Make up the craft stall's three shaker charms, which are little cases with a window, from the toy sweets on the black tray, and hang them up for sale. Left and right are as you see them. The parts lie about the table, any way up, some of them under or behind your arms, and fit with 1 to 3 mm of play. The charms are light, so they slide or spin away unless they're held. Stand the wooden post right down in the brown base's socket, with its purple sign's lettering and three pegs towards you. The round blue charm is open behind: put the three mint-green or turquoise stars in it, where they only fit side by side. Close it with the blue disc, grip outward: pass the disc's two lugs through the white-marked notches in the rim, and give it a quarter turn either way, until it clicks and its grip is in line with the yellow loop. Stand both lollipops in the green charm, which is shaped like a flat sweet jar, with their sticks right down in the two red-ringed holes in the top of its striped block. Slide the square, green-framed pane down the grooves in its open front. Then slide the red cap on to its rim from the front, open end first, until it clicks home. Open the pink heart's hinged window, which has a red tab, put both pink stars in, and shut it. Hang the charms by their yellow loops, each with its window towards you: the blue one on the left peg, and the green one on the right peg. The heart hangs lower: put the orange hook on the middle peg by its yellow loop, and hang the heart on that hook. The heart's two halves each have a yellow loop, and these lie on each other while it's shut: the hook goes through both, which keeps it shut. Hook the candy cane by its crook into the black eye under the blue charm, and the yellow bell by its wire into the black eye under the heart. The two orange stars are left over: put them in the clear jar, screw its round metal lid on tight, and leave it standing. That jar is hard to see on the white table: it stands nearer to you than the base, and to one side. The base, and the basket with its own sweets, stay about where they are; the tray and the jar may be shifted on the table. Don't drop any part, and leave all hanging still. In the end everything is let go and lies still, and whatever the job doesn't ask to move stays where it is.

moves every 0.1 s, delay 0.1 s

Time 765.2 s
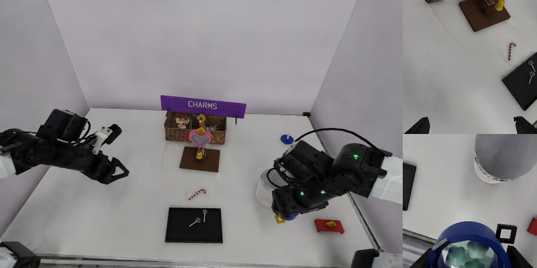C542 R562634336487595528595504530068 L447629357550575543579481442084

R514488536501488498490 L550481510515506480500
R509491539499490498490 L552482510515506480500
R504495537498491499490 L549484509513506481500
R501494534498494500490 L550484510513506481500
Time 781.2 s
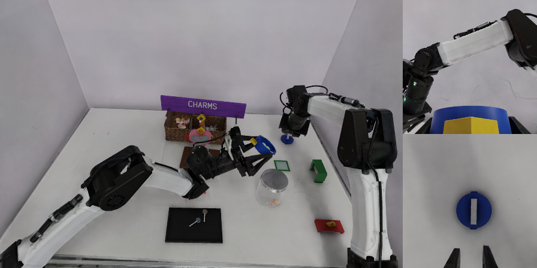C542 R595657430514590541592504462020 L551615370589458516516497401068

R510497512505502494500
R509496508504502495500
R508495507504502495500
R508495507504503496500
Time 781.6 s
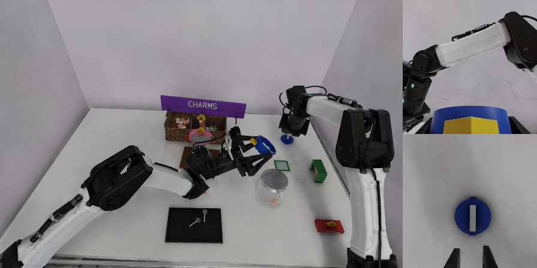C542 R595658431515590542593503462020 L551615370589458516516497401068

R507495507504503496500
R506496506504502496500
R504497505503502498500
R502498503
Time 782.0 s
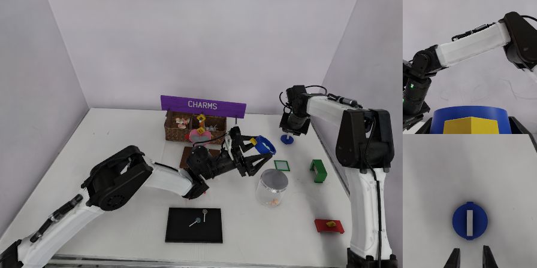C542 R597657433518588544592501461020 L551615370589458516516497401068

hold
hold
hold
hold
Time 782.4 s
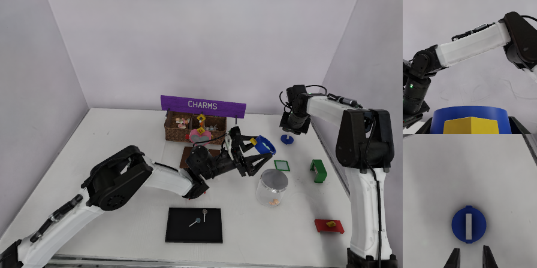C542 R597656434519587545592500460020 L551615370589458516516497401068

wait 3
R500511503
R501520507
R501520507
R502521508
R502515509
R501508510
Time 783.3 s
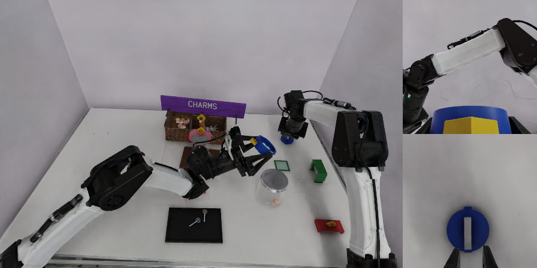C542 R598664435520588543592499460020 L551615370589458516516497401068

R501508510
R501507509
R501507509
R500504507
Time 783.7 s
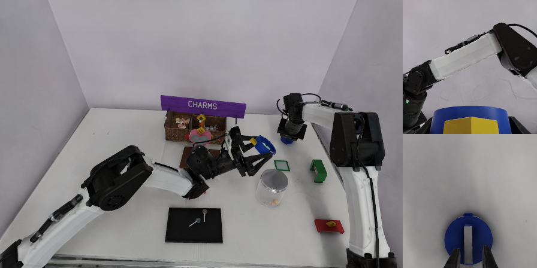C542 R598667436520588544591500459020 L551615370589458516516497401068

R500504506
R500504506
R500506507
R500506506
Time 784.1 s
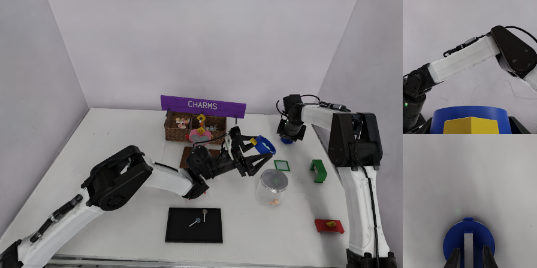C542 R599669437520588544591500459020 L551615370589458516516497401068

R500505505
R499502503
R499502502
R499502501
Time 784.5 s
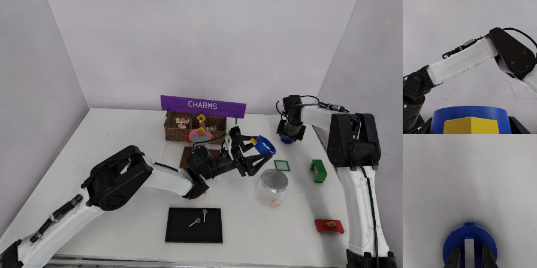C542 R599670439520587545591501459020 L551615370589458516516497401068

R499502501
R499502501
R499502501
R499502500
R499502499
R499502499
R499502499
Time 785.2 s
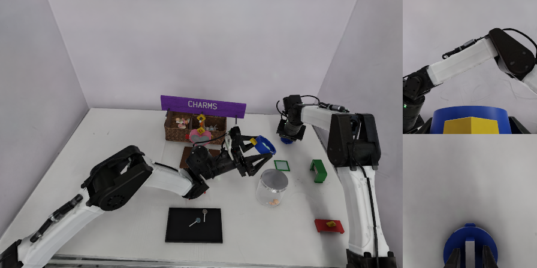C542 R599670439519587545591501460020 L551615370589458516516497401068

R499502499
R499502499
R499502499499500500480
R499502499499500500480
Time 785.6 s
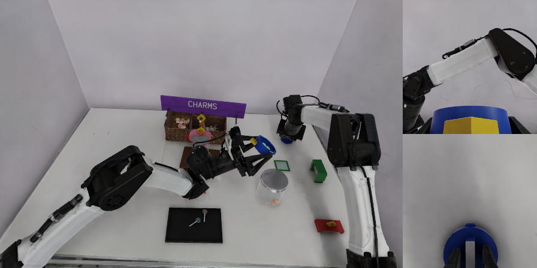C542 R599670439519587546592501460009 L551615370589458516516497401068

R499502499499500500492
R500502497498500499494
R500502497498500499494
R500502497499500499494
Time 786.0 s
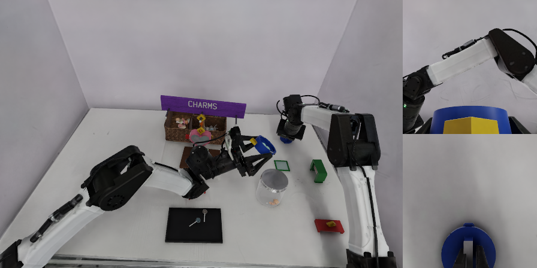C542 R599670439519587546592501460008 L551615370589458516516497401068

R500492497
R500482497
R500472497
R500463498
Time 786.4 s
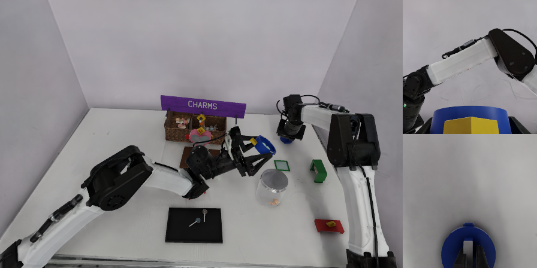C542 R599670439519588544592500460008 L551615370589458516516497401068

R500464502
R501469503
R501475502
R501477502503500500494
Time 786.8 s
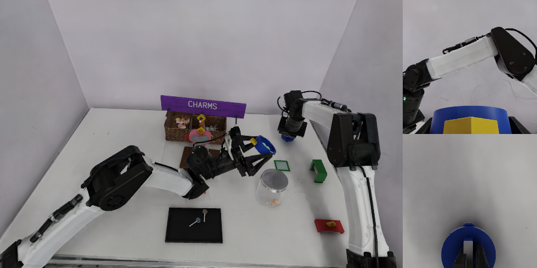C542 R599666438519589541592499460008 L551615370589458516516497401068

R500477504504500500494
R500476505505500500494
R499477506505500500493
R500479505505500500493
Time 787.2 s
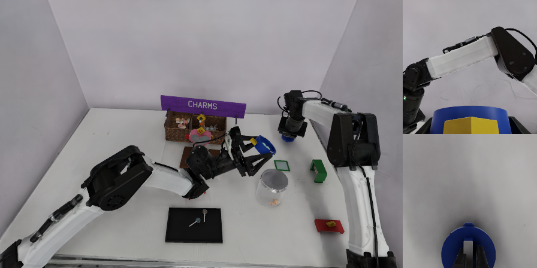C542 R599666437519589541592499460008 L551615370589458516516497401068

R500480505505500500494
R501482504504500500494
R500489503
R500498502
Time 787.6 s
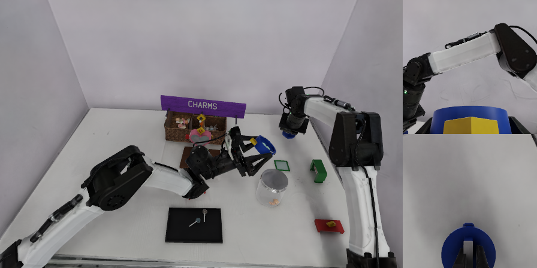C542 R599660439519587545592501460008 L551615370589458516516497401068

R500505500
R501506500
R501506500
R500506500
R500506500
R500506500
R500505500
R500505500
R500505500
R494495490501498502493 L501502502505501499490
R487485481502496503493 L503504504511501498490
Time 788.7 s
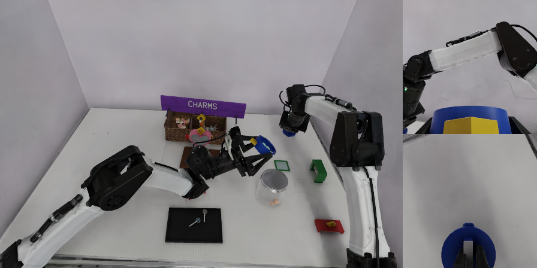C542 R599659439519587545592501460008 L551615370589458516516497401068

R482477474504494505493 L504506505515501498490
R479460472507492507493 L505513508518501497490
R475448476511491508493 L505523508518500499490
R475450478511491509493 L505526507518501499490
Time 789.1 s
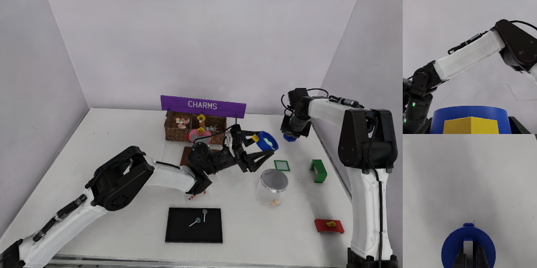C542 R596655429513588546593504464008 L552612371588452507514511402068

R475457476510491509493 L505525506518501499490
R475465473508490509493 L505521505519501498490
R476472471506490508493 L504519505519501498490
R475470470506490508493 L503519504513500500490
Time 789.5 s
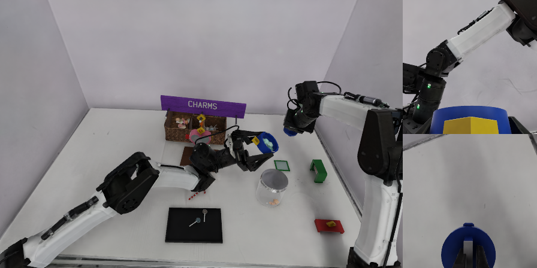C542 R591643422504584554595513472008 L553614373586448496513529405068

R474467469507490509493 L503520503507500502490
R475469469507490509493 L503521503502499503490
R475469467507489509493 L504519502500499503490
R474471467507488509493 L504519504499499503490
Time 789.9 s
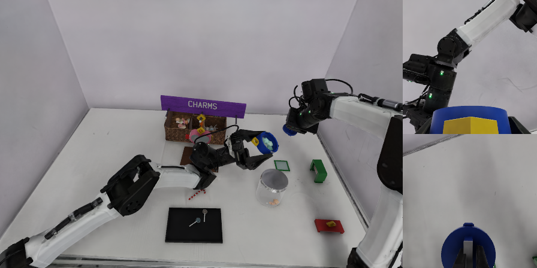C542 R586633413494581559596521480008 L553614372585448492513535407068

R475475467506489509493 L504519504499499503490
R473476465506488509493 L503518504499499503490
R472477464507487509493 L503514503499499503490
R473479465506488509493 L502507502
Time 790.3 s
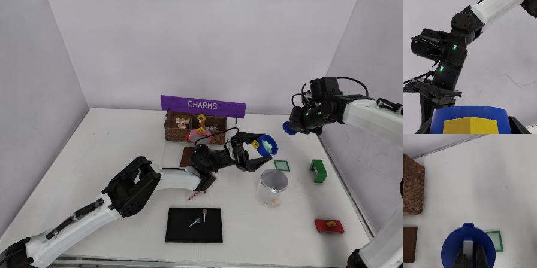C542 R580625404484576563595528490008 L554619373586450493512535407068

R472480464506487509493
R472480463507487510493
R473485463506487509493
R472485461506486509494 L499498501
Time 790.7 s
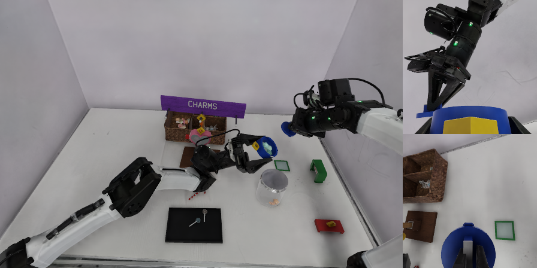C542 R575618394474571565594535500008 L554620373587451493512535407068

R471484463506486509494 L499498501
R472488464506486509493 L499498500
R478493473504489507494
R481496477503490506493
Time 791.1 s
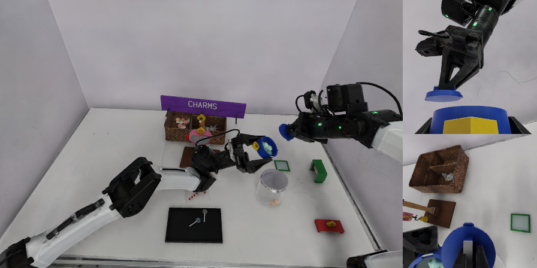C542 R568612383461564567590541514008 L554620373587451493512535407068

R483498481502491505494
R483501480502491505494
R485500481502492505494
R486500483502492505494
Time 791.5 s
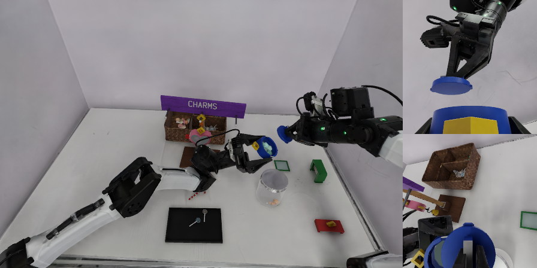C542 R565610378455561566588544519008 L554620373587451493512535407068

R487500486502493504494
R488501488501494504493
R488502488501494503494
R489502488501494504493
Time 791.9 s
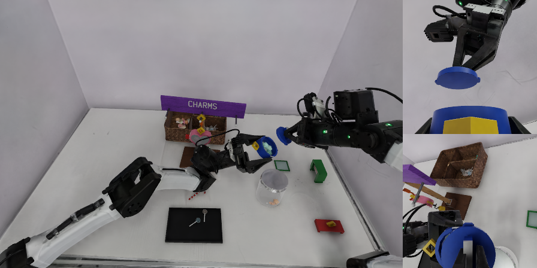C542 R564608375452558566586545523008 L554620373587451493512535407068

R489503488501494503493
R491504491500495503493 L499497500
R492505493500496503493 L499496500
R493506495500496502494 L499496500
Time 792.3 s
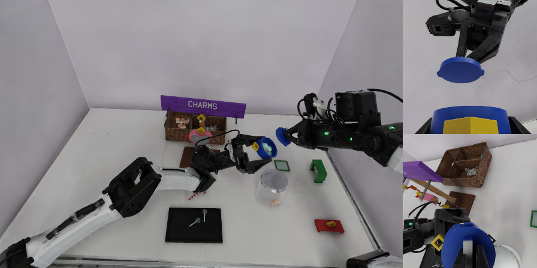C542 R563607374450557565585545525008 L554621373587451493512535407068

R493506495500497502493 L499496500
R493505496500497502494 L499496500
R494505496500497502494 L499496500
R495504497499497502494 L500496499
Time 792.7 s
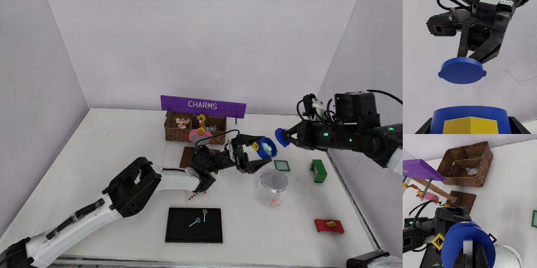C542 R562608373449557564585546526008 L554621373587451493512535407068

R497502498 L500497499
R498500499 L500497499
L500497499
L500497499
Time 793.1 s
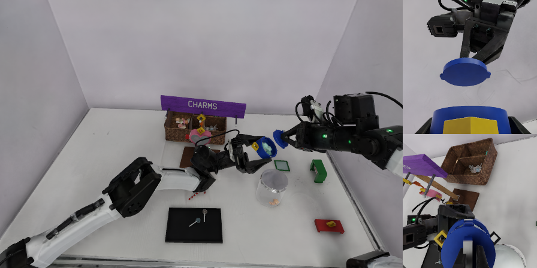C542 R561609372447556563583547528008 L554621373587451493512535407068

L500497500
L500497500
R499505501501499504494 L500497499
R497510502501497508494 L500497500
R494512502502496511493 L500498500
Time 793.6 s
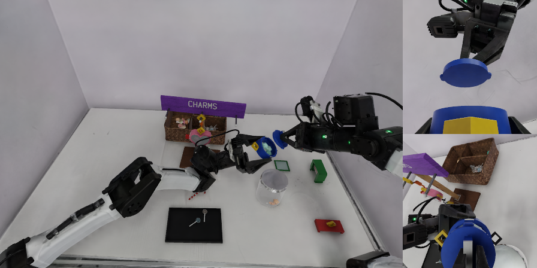C542 R560611372444555562582549530008 L554620373587451493512535407068

R493507504503496512493 L500497500
R492501505504496512493 L500498500
R494495504504497509493 L500498500
R495495504503498509493 L500498500
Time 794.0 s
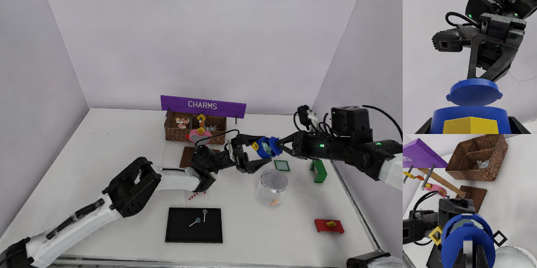C542 R558615372437549560576556533008 L554620373587451493512535407068

R495497504503498508493 L500498500
R495502503502497509493 L500498500
R495503503501497508493 L500498500
R497500504501498507493 L500498500
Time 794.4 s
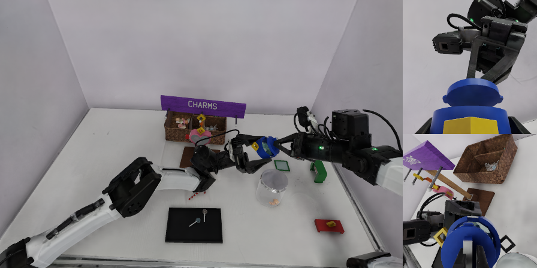C542 R557616372432544559571560537008 L554620373587451493512535407068

R498499504500499504494 L500498500
R499500504 L500498500
R500502503 L500498500
R501503503
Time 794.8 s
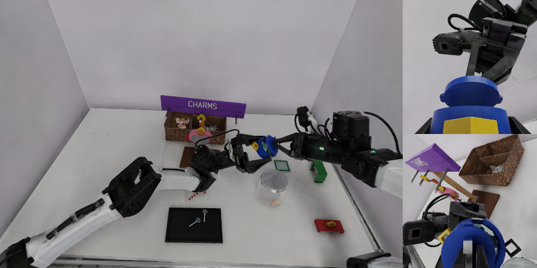C542 R556615372430541559569562539008 L554620373587451493512535407068

R501503503
R501503503
R501501502
hold
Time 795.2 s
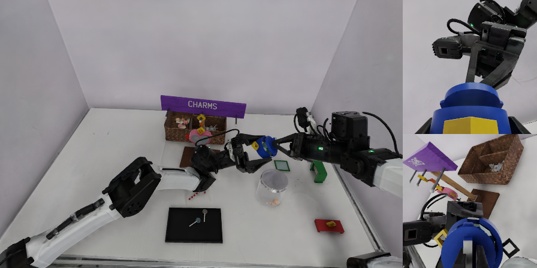C542 R556616373430542558568563537008 L554620373587451493512535407068

R500498501
R500498501
R500498501
R500498501
R500498500
R500498500
R500498500
R500498500
hold
R500498500
R500498500
R500498500
hold
R499496499500503500494
R497495498498505500494
R498495498498505500494
R499495498499504500494
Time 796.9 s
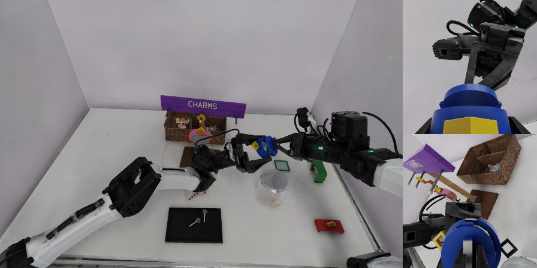C542 R556615373431542560569564535008 L554620373587451493512535407068

R500497499499504499494
R500499499499503499494
hold
hold
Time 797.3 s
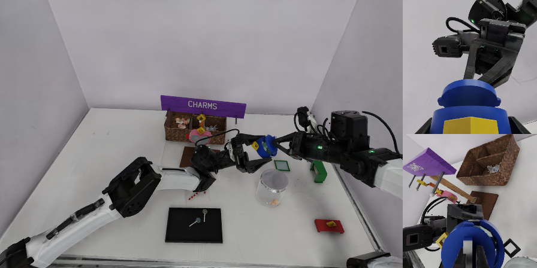C542 R556615373432542561569564533008 L554620373587451493512535407068

hold
hold
hold
hold
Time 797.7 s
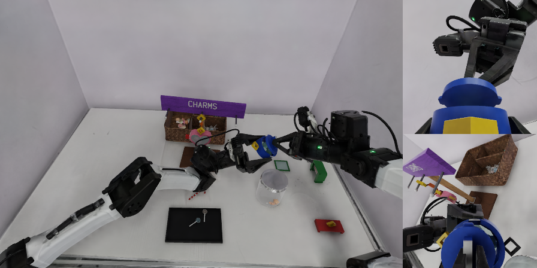C542 R556614373434542562570563532008 L554620373587451493512535407068

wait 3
R499502501499498500493
R498504502
R496506502498497499493
R495510502497496498493
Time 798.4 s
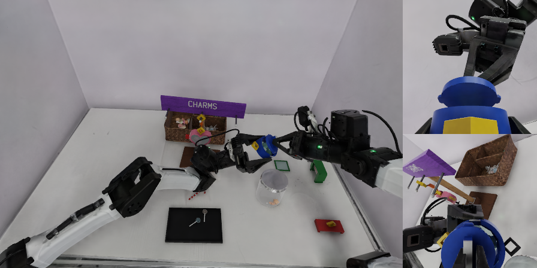C542 R556614373434543562571563532008 L554620373587451493512535407068

R496509502497496498493
R496507500498496499493
R497505499499496499493
R497505499500497499493
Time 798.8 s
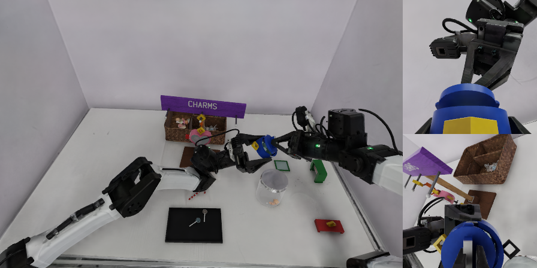C542 R556615374434544560571563531008 L554620373587451493513535407068

R497505499500497499493
R497505499500497499493
R497504499
R498503499
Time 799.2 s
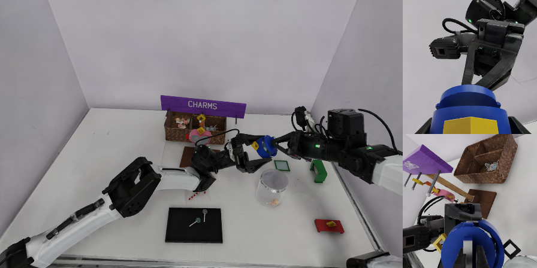C542 R555616373433545559571563532008 L554620373587451493513535407068

R499502499
hold
hold
hold
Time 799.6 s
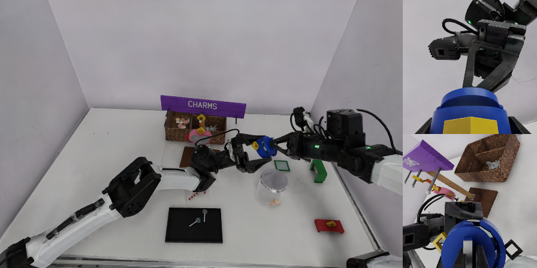C542 R555616373432545558570563533008 L554620373587451493513535407068

R503502501
R505504502
R507505503499501501493
R506505503
R506504503
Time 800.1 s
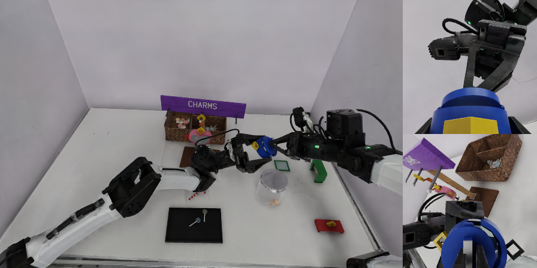C542 R555617373432545557570563534008 L554620373587451493512535407068

R505503502
R504503501
R504503502
R504503502
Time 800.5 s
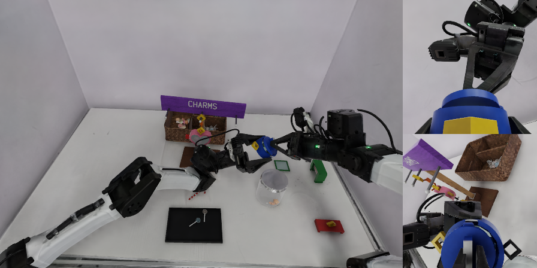C542 R555617373431545557570564534008 L554620373587451493512535407068

R504503502
R502503501
R501504500
R501503500
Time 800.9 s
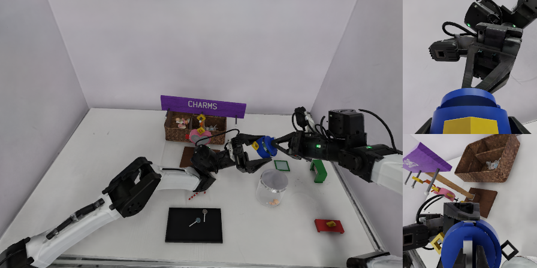C542 R556617374432544558570564533008 L554620373587451493512535407068

R501503500
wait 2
R499501499500501498494
R497502499500501496493
R497502499500502494493
R498502500501503493494
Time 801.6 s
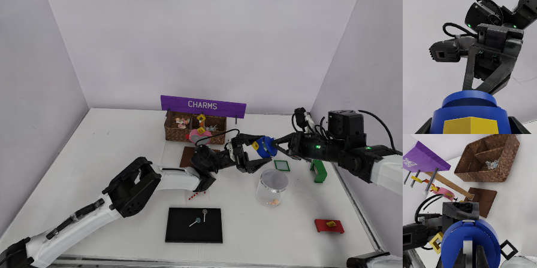C542 R556617374432545558570563533008 L554620374587451493512535407068

R498502500500503492494
R499501500500503492494
R499500499500503492493
R498500499500503492493 L499498498
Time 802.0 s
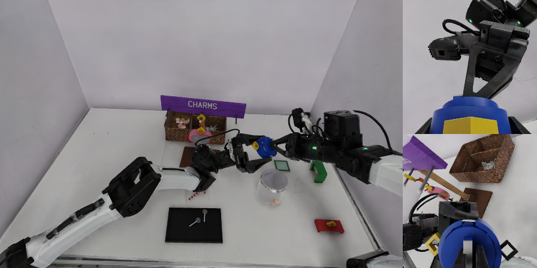C542 R555618374436548561575558533008 L554620374587452494512534407068

R498500499499504492494 L499498498
R498500498499504492494 L499498499
R499500498498504492494 L499498499
R498500498498503492494 L499498499
